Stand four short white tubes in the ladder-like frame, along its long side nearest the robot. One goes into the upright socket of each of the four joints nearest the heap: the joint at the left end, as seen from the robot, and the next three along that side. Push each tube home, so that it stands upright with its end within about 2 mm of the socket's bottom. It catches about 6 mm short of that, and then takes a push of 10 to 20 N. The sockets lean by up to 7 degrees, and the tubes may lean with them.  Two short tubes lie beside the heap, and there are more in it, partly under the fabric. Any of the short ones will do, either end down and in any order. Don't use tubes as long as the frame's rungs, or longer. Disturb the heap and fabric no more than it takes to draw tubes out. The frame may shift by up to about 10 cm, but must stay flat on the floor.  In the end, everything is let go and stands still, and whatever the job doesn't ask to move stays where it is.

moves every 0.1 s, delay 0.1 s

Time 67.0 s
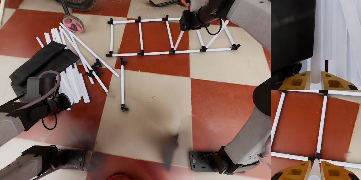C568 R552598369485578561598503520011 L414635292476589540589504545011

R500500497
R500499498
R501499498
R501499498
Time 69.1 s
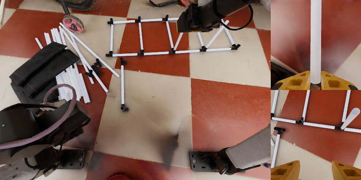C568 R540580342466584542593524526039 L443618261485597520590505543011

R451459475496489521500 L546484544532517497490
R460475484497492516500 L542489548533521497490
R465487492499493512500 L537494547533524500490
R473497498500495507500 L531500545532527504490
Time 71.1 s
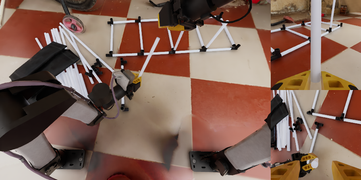C568 R521571334444576532582547533039 L504616315575506566566497425011

L504499504503503500490
L503499505503502500490
L502499505503502500490
L501500504
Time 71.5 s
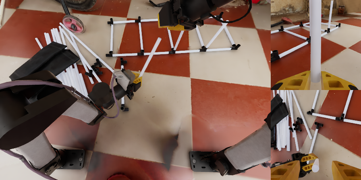C568 R521571334444576532582546534039 L505616315576505565565498424011

L501500502
hold
hold
hold
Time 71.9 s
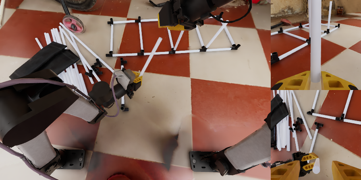C568 R521571334444576532582546534039 L505616316577504564564500423011

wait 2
R498504499502501501500
R497507498503502501500
R493517491505504501500
R492520485508506501500
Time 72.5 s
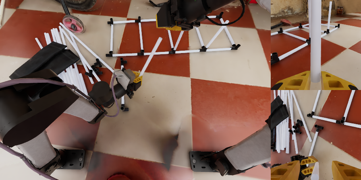C568 R519573336443574535581546536039 L505616316577504564564500423011

R493521481506506501492
R496524481503506500492
R500522486500506499492
R502519489498505499500
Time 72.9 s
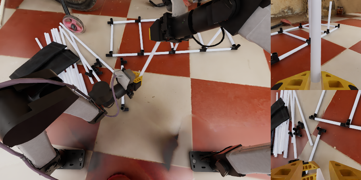C568 R514581332441570541580545539031 L505616316577504564564500423011

R504509493499505499470
R505501494500504500471
R505497494501503500490
R504497494501503500490
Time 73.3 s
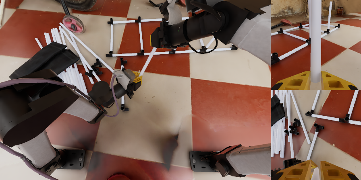C568 R514585331443571541582544536010 L505616316577504564564500423011

R504497494501503500490
R504497494501503501490 L500500500500500500514
R503497495 L500500500499500500510
R502498497 L500501500499499500507
hold
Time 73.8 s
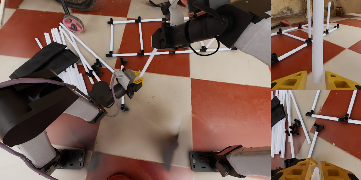C568 R515584330443571543582545535010 L505616315578504563563500422021

R501502501
R501502501
R504500503 L498501498498499502500
R506498505 L496500496497499503500
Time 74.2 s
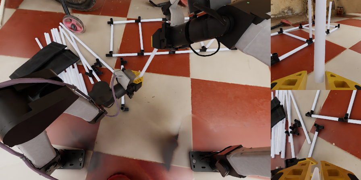C568 R515584330444571543582545535010 L505616316577505564564500423021

R511496514501500499490 L489496491495498507500
R515493521502499498490 L482489485493498509500
R510490537508499495490 L473485483489494509500
R501492549512498492490 L467486485485491509500
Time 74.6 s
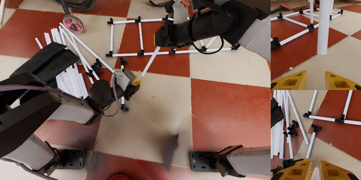C568 R518583332445571544583544534010 L501620313574523564566497425021

R492497559516497488490 L460489490479486507500
R490498568520498485490 L455490496476481505500
R491499566520498484490 L452489502474477503493
R491501559519498485490 L455485507474476501493
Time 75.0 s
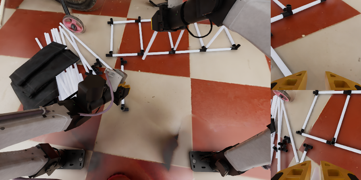C568 R515581350450567555586530541010 L487623307558554561577488437019

R492505546515498487490 L458480510475475500494
R494509536512499489490 L460481509475475500500
R495518524508499492490 L460484508475475501500
R495524517505499494490 L461486508474476501500
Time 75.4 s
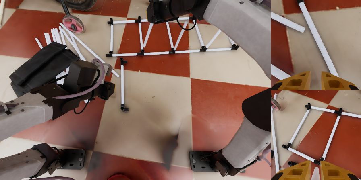C568 R513581363457563565588515545010 L470623307535580548592479467012

R497528509501499495490 L461490508473477502500
R498535504498499495490 L462496506472477503500
R499530504497499496490 L463498504471478503495
R499523503497499496490 L463498504471478502495
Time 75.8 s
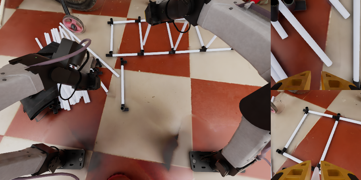C568 R512584366458560568588511546010 L454621307516596524599483501010

R499518503498499497490 L463499505472478502500
R499518504498499497490 L464502504472478503500
R499518503498498497490 L471510504477482502495
R499517503498499497490 L478518504483485502495
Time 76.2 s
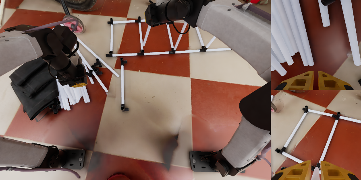C568 R512585366458561568588511546010 L439621307507599491596496529002

R499516503498499497490 L488526502490491500500
R499512502 L496530500495495500500
R499506501 L499526499497497499500
L500523493496498499500
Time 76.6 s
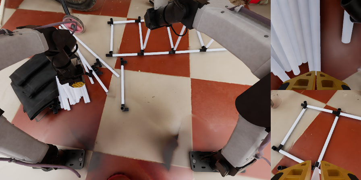C568 R512590367459563566588509546010 L435629309506598482592501538000

R500498500 L500516491496499499500
L500510492497499499500
L500507493497499499500
L500506493497499499500
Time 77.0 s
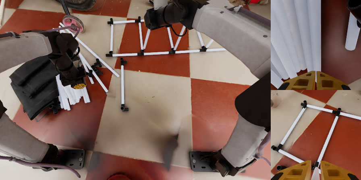C568 R511590367459563566588509546010 L435632309506598481592502538000

L500506493497499499500
L500506494497499499500
R500498500 L500505495
L500504496
R500498500 L501502498
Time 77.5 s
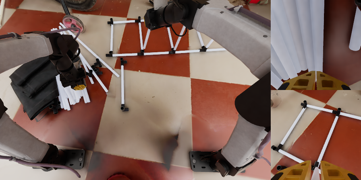C568 R511590367459563566588509546010 L435633307506598479592503539000

hold
hold
hold
R500498500
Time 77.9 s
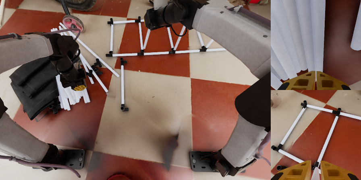C568 R511590367459563566588509546010 L435633307507597478592502539000

R498498499 L500504500
R497498498 L500509500
R496500498500499500490 L500512499
R495502498 L500512498
R496504499499499500490 L501509498
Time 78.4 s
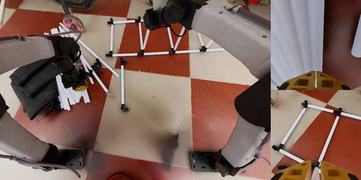C568 R511590366459563566588509547010 L435636307507598479592502539000

R497507500 L502506499
R498506501 L505504500
R499506501 L509503502
R499506501 L511503504
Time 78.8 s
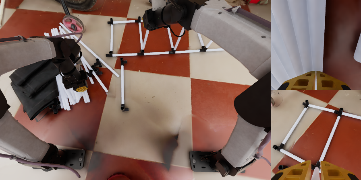C568 R510590366458563565588509547010 L435637307507597479592502540000

R499505501 L514503505
R499505501 L516502506
R499505501 L516502506
R499504501 L513497504
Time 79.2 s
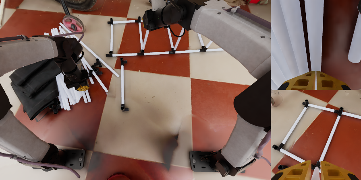C568 R510591366459564565588509547010 L437637308507597479591503541000

R499502501 L508492503
L506489503501501499526
L505486504501501500526
L505487505502501500516
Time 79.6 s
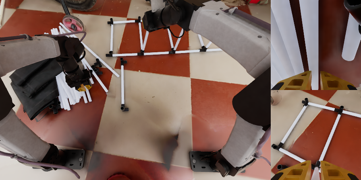C568 R510592366459564565588509547010 L438637308507597477591503541017

L505488507503501500500
L505490506503502500500
L505490506503502499500
L505490507504502499500
L505490507504502500500
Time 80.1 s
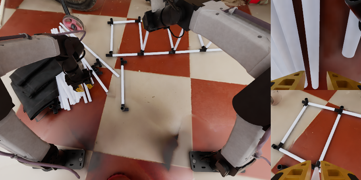C568 R510592366459564565588509547010 L438636308507597477591503541025

L504492505503502500500
L503493503
L501495502
L500496502
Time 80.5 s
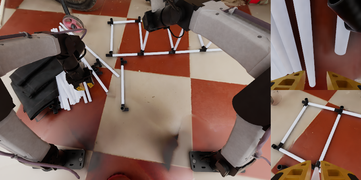C568 R510592366459564565588509547010 L439635309507597478592502540025

L500496502
L499496501
L499498501
hold
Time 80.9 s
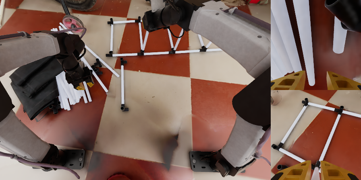C568 R510592366459564565588509547010 L440634310507597479592502540025

hold
hold
R500501500 L498503499
R500502501 L497506498
R500506500499500499490 L496508497
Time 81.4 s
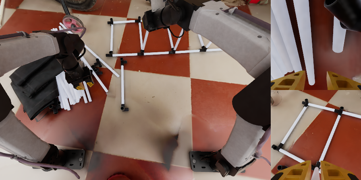C568 R510591366459563565588509547010 L440634310507598479592501540025

R500509500 L494511496
R499511500498500499490 L495514494
R499511500497500499490 L495516493
R499511500 L495516493
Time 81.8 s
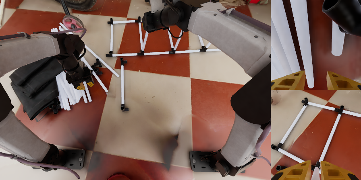C568 R509593367459564565588509547010 L440635310508598481592501540025

R498512501 L495517492497500500500
R498512500 L495517492496500500491
R498512500498500499490 L495517491496500500491
R500542492490499495490 L495517492496500500495
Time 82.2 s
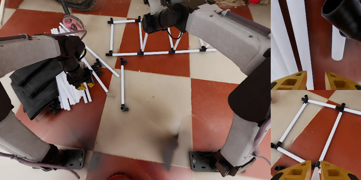C568 R509595367459565564588509547010 L440636311508598482592500540019

R501573485482499492490 L495518491495500501500
R503602473475498488490 L495516491495500501500
R507629462468498485490 L495516490495500501500
R510639453464498484490 L495516490495500500483
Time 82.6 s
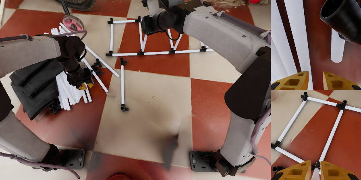C568 R509599368459566563588509547010 L440637311508598483592499540017

R513655445460497482490 L495516490495500500483
R513648445461497482490 L495511491495500501500
R513647445462497482490 L495504494495500501500
R512641448463498483490 L495498497497500500500
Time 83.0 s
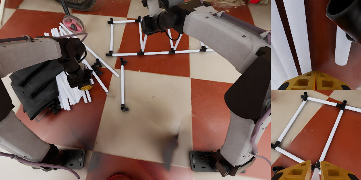C568 R508599368459566563588509547010 L439639310508598481592500540000

R511635451465498484490 L496493500
R507595467476499489490 L497494504
R503555483486499493490 L498495506
R502524491494500497490 L498496506
